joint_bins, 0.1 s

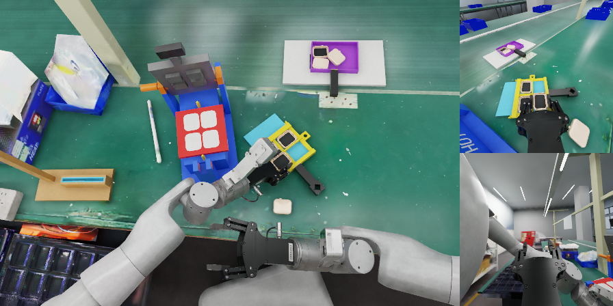R joints -10 54 -49 -122 34 -47 17, 218 4 292, 30 82 49, 94 -35 0, 56. L joints -42 18 79 -84 -42 19 -7, 402 -177 41, 29 -82 -50, -94 -33 -1, 37. Camera 142 -60 857, 37 0 -93, -31 -94 -12

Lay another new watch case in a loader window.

128 128 128 128 128 128 128 205 128 127 129 130 128 126 127 86
